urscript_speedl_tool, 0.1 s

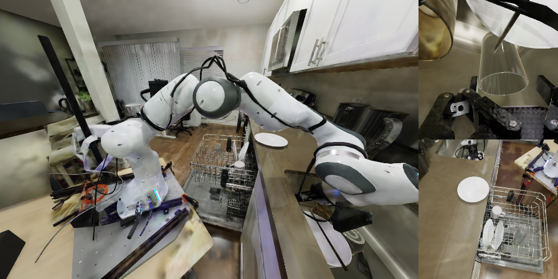R 402 471 361, -13 85 51, -98 -2 -21, 82. Camera 362, 1 45 89, 100 -1 0

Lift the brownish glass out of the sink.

speedl(in_tool([0.001, -0.001, 0.063, 0.00, 0.00, 0.00]), a=5)
rq_move(18)
